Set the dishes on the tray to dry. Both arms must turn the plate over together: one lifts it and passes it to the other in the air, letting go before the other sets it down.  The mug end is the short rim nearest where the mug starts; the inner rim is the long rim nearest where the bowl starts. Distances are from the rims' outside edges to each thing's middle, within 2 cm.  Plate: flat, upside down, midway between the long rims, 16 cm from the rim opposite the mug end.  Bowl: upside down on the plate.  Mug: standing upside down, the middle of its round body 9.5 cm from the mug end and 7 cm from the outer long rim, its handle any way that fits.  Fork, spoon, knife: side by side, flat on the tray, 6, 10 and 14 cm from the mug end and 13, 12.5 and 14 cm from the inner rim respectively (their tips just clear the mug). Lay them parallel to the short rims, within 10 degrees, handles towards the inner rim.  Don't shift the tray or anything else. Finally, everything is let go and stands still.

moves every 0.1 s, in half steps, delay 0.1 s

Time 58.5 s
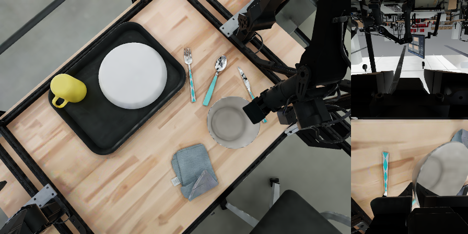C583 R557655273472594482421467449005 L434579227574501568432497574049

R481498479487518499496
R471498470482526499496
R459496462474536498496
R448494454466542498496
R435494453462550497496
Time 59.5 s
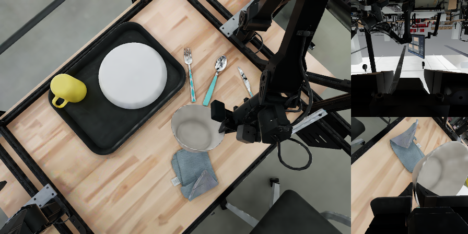C583 R529652255453578459413465534005 L434579227574501568432497574049

R369462487432570497496
R364456502428572498496
R362452516426572500496
R360446533424570502496
R364446548422566504496
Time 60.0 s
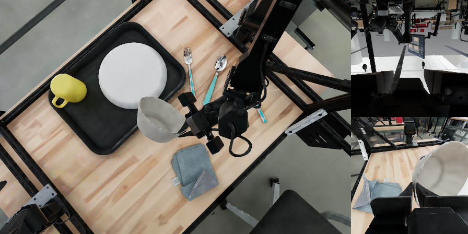C583 R496642254426552458454506589005 L434579227574501568432497574049

R369442564421564508496
R379444579421562511497
R390444591421558514497
R401446599423552518497
R416450605426548521497
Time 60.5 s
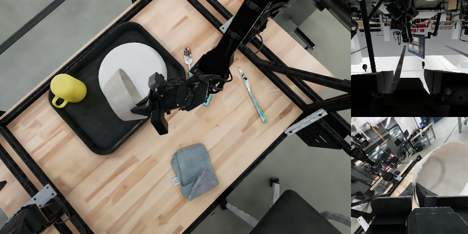C583 R465629271404521480499565576005 L434579227574501568432497574049

R431454608430542522497
R444458607434538523497
R454462602441534525497
R465468596450530524497
R474472586457524523497
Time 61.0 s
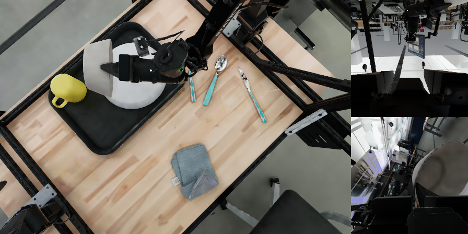C583 R448618297401498511501596528005 L434579227574501568432497574049

R483478574462520520497
R489482558469516518497
R496488543479512513497
R498494526488506507497
R499498510
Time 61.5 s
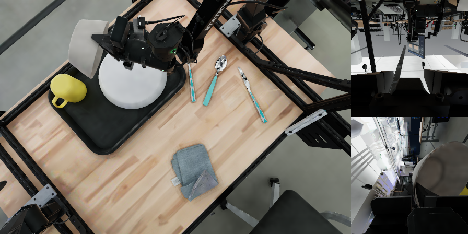C583 R445613312405488528489599503005 L434579227574501568432497574049

hold
hold
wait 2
R500506500
R500516500
R500524500
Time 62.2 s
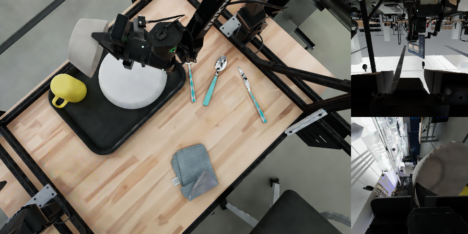C583 R445613313405488528488599501005 L434579227574501568432497574049

R499524499501500501497
R499524499
R500522500
R499522501
R499524501
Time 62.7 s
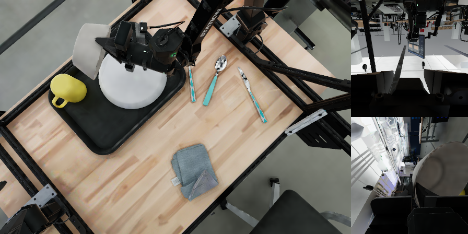C583 R445618313405487528487599502005 L434579227574501568432497574049

R499522499501502501497
R500524500
R500522500
R500522497
R499522499
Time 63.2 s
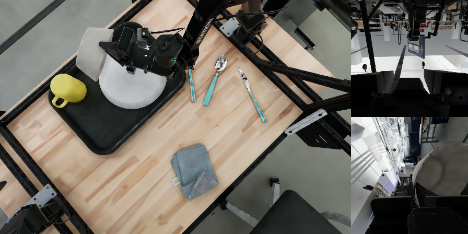C583 R444624313405486529486599503005 L434579227574501568432497574049

R500522500
R500524500
R500524500
R507518498500500494509
R515516495498500487500
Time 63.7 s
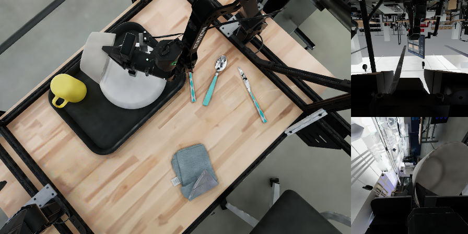C583 R445629313405487529487599503005 L434579227574501568432497574049

R520516494495500485500
R520520494495500485500
R520522494495498485509
R520524494497498483500
R520516494497500483514
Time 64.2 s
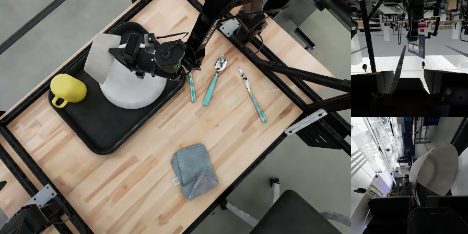C583 R449632311404498529497600498008 L434579227574501568432497574049

R520512494498500484512
R517510497498500484516
R515508495495498487509
R515510495497498486513
R513510495497500486509
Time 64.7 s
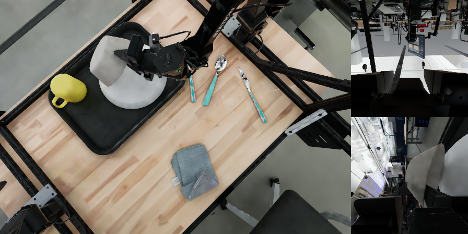C583 R453634310405510528510599497028 L434579227574501568432497574049

R511512497495500487514
R513512495495500487509
R511512497495500487514
R510512495495500487509
R508512497495500487514
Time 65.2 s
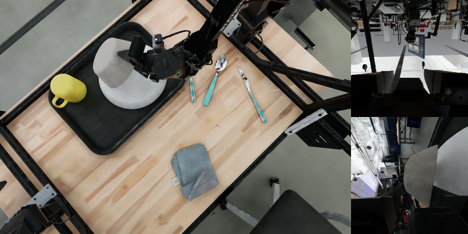C583 R456637309406522527521597494047 L434579227574501568432497574049

R508514497495500487509
R506514497497500489514
R506514497497498489509
R506514497497498489514
R506514497497500489509
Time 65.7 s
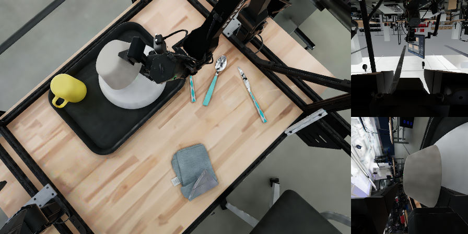C583 R459641308409534526532594490071 L434579227574501568432497574049

R504518498497500489508
R506522497495500490500
R506526497495500490500
R506526497498500490500
R504528498498500490500
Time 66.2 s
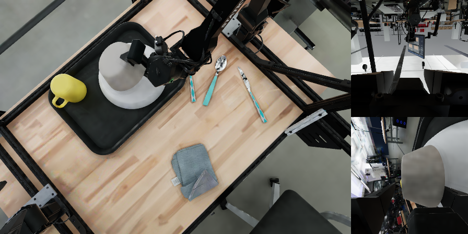C583 R460646308413543525541590487080 L434579227574501568432497574049

R504526498497500492500
R504528498497500492500
R504528498498500493500
R503528500498500493500
R504528498500500494500
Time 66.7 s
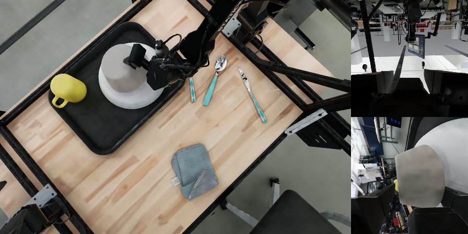C583 R461652307416549523547587486080 L434579227574501568432497574049

R511518497
R518510495
R521502495
R521502495
R522502494
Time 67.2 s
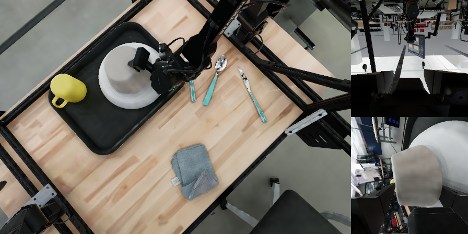C583 R464655307417551523549586486080 L434579227574501568432497574049

R522502494
R524502495
R521502495
R521502495
R522502494
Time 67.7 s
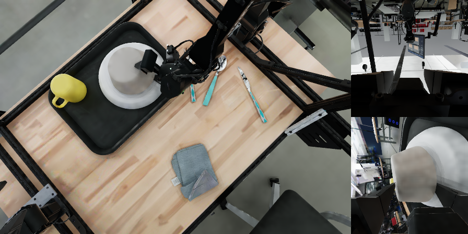C583 R470655305417551523549586486080 L434579227574501568432497574049

R517490497
R511478500
R506470500
R506472500
R507472498
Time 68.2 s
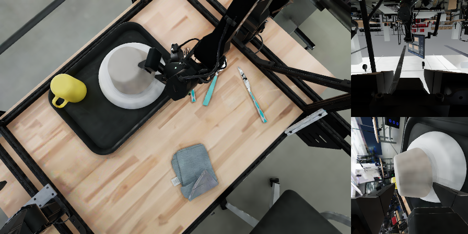C583 R473651304417551523549586486080 L434579227574501568432497574049

R507470498
R504478498
R504478498
R507476498499500499500
R507472498
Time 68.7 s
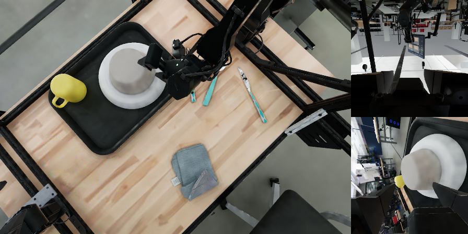C583 R474644304417551523549586486080 L434579227574501568432497574049

R507472498
R506470497
R506470500
R506478500
R503490500
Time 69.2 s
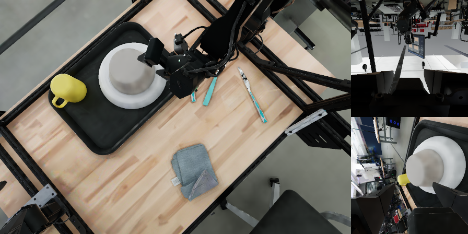C583 R476637303417551523549586485080 L434579227574501568432497574049

hold
hold
hold
R503508497501498496500
R509526487504490484500
R522552477506484467500
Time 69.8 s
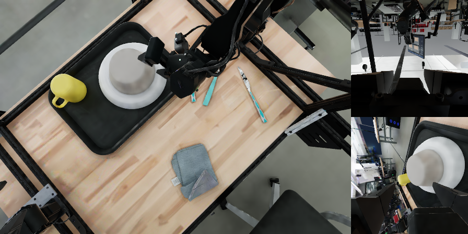C583 R476636303417552523549586485080 L434579227574501568432497574050

R540572469508478450500
R557582468508476439500
R576584472509476432500
R590578480509480426500
R599564485508484428500
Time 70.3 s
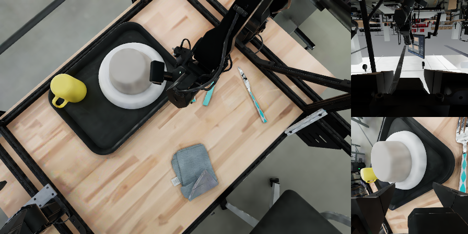C583 R490655296449585514586551503080 L434579227574501568432497574050

R599548491506490432500
R589530496505494442500
R571516498504496455500
R544508497502498472500
R517504499502500489500
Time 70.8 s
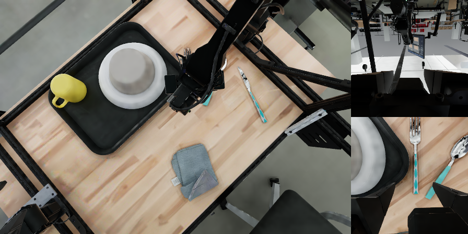C583 R510663295492598517599506510080 L434579227574501568432497574050

hold
hold
hold
hold
R500512500500500500460
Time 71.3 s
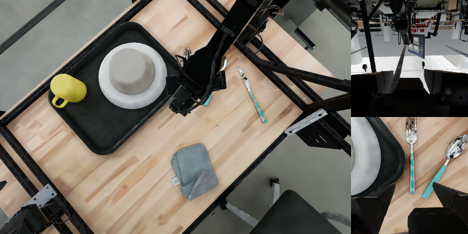C583 R512664295497598517599501511080 L434579227574501568432497574050

R500524500500498500460
R501532501500498500464
R501532501500500500484
R501530501500498500494
R501518501
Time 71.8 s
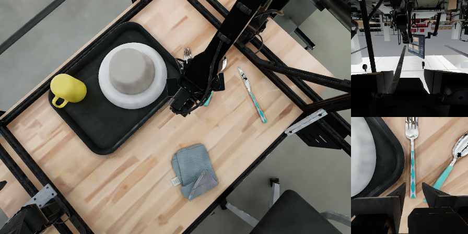C583 R512670295497598517599501511033 L434579227574501568432497574050

R500514500
R500516500
R501520501
R501522501
R501514501
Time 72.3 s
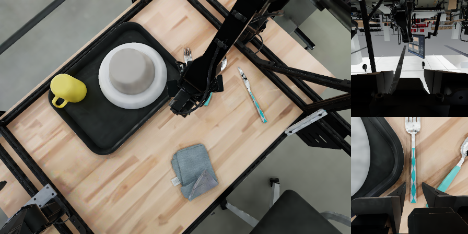C583 R512673295497599517599501512033 L434579227574501568432497574050

R500504500500500500468
R500500500500500500468
R500500500500500500481
R500500500500500500490
R500500500500500500490
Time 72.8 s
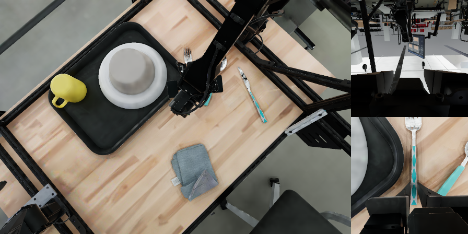C583 R512675295497599517599501512012 L434579227574501568432497574050

R500500500500500500490
R500488500
R500476500
R500470500
R500470500
R499470499
R500472500
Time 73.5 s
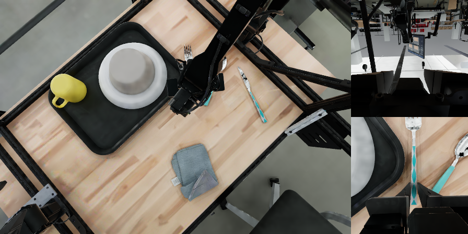C583 R512669295497599517599501512012 L434579227574501568432497574050

R500484500
R500494500
hold
hold
R486490492497496503490
R450464472493484513490
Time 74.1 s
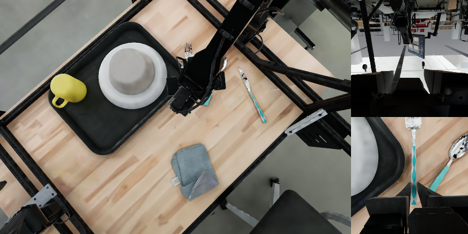C583 R512666295497599517599501512012 L434579227574501568432497574050

R406428451490470526490
R382398444490462534490
R381386452496462537490
R400394466498468534490
R434428482501478523490
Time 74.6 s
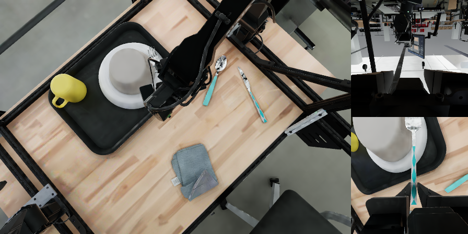C583 R491649285473596506591523534012 L434579227574501568432497574050

R473470494500490508490
R494494500
hold
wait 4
R490504490500498503490
R458512466497492506490
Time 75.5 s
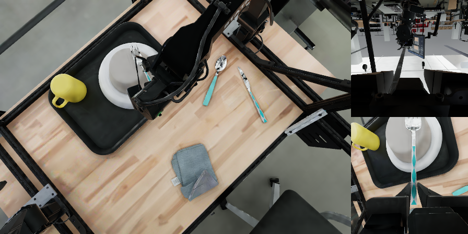C583 R483640282464593503585531543012 L434579227574501568432497574050

R416522438493484513490
R378534416492476520490
R358548408492474523490
R353556411494472527490
R357560424495474528490
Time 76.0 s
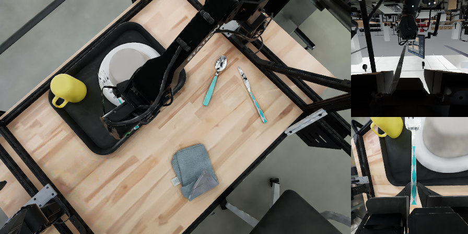C583 R457649265452587491571545554012 L434579227574501568432497574050

R376558439499476527490
R405550458499482521490
R441532478500490514490
R477512489500496506490
R496500496
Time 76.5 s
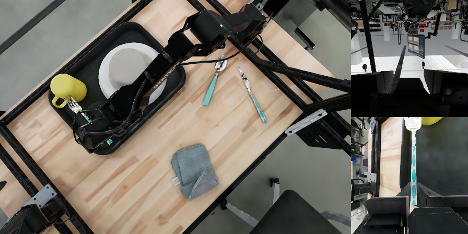C583 R434662254440578481553556563012 L434579227574501568432497574050

hold
hold
hold
R494512497496500496490
R493524496490500490490
R491528495487498488490
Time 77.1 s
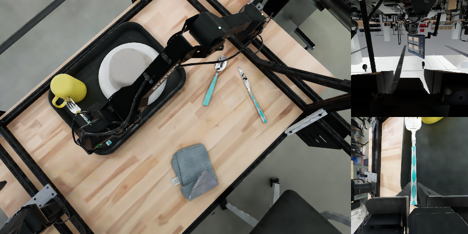C583 R433663253441578480554557563012 L434579227574501568432497574050

R491528492487498488490
R493522493490500490490
R497516494494500495490
R500514497
R500514500
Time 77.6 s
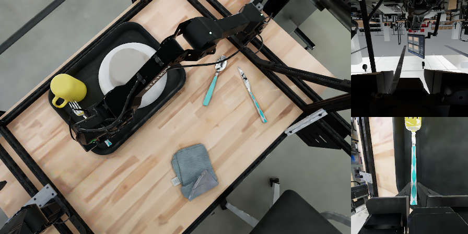C583 R431669253447581473558557558012 L434579227574501568432497574050

R500518500
R498508496500500500514
R497498494500500500514
R497494497500500500512
hold
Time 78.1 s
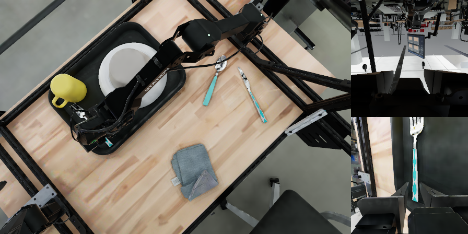C583 R431671252447581473558557558023 L434579227574501568432497574050

R500488497
R501478499
R501476499
R503476503500500500514
R506474505500500500514
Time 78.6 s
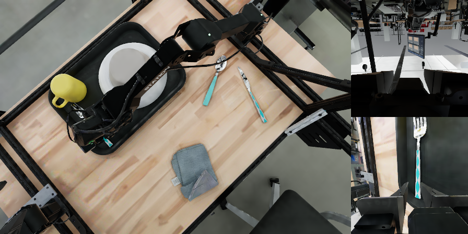C583 R431667252448581473558557558027 L434579227574501568432497574050

R509472505500500500509
R510472504
R510474507
R510472507
R509472505
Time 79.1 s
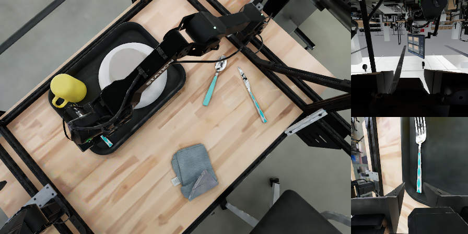C583 R432661253447581473558557558038 L434579227574501568432497574050

R507474504
R504484501
R503496500
hold
hold
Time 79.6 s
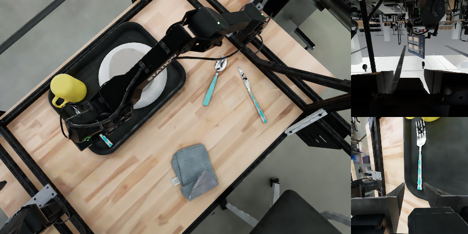C583 R434656254447581473558557558038 L434579227574501568432497574050

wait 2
R503500500
R514502500506492497500
R532510498513484495500
R551516498520474494500
R566518499525468494500
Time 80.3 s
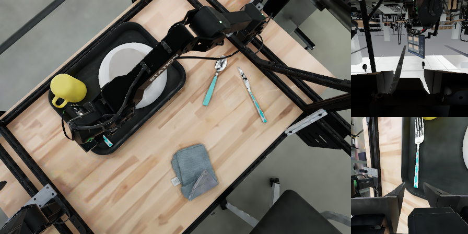C583 R438657254451583474555552565038 L434579227574501568432497574050

R581522504529460492500
R592522507532454489500
R604526512536448488500
R614522519538442486500
R620522527536436485500
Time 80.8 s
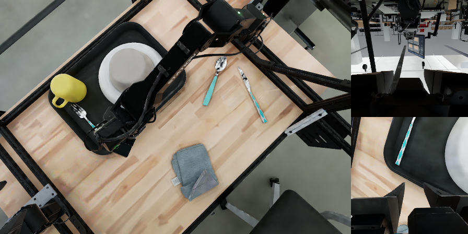C583 R460662256468593482527527592038 L434579227574501568432497574050

R624520537536434482500
R625518545535432480500
R626516553533432479500
R624512558532430478500
R618508564530432476500
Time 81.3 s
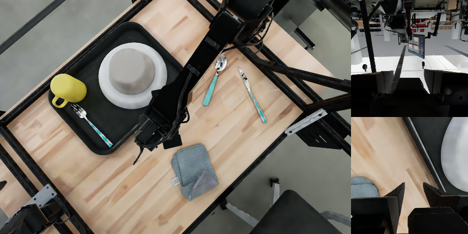C583 R491665267491600498471499596038 L434579227574501568432497574050

R611504569528434476500
R604502570525438477500
R594500569522442477500
R583498567519446477500
R573496563516452477500
